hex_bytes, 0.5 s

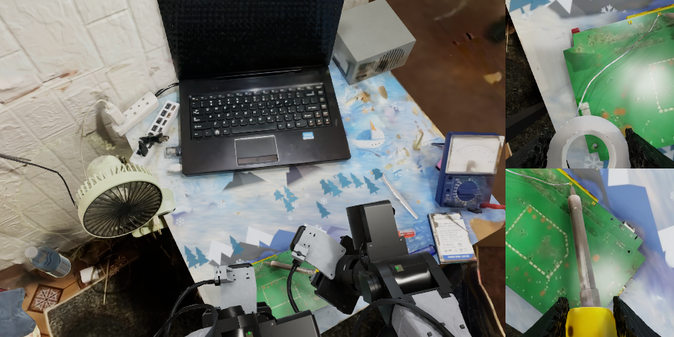R 115 734 149, -34 92 21, 49 -1 87, 30. L -27 746 79, -8 93 36, 99 4 11, 47. Camera 815, 0 90 43, 100 0 0

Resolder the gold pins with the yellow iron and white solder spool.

80383578377C86282BFFF89B95973B73382C797FAF
